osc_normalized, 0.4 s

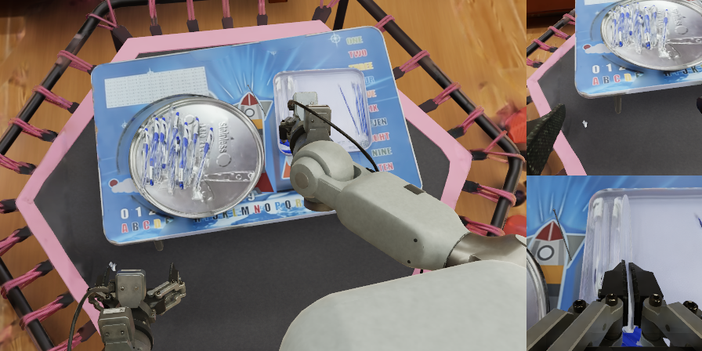R 674 -116 51, 70 -10 -71, -14 -99 -1, 6. L 410 217 128, 78 -10 -61, -13 -99 0, 100. Camera 22 93 1262, 41 -9 -91, -21 -98 0

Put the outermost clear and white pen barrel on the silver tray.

[-0.103, 0.309, 0.006, 0.056, -0.006, -0.002, 1.00, 0.000, 0.000, 0.000, 0.000, 0.000, 0.000, -1.00]
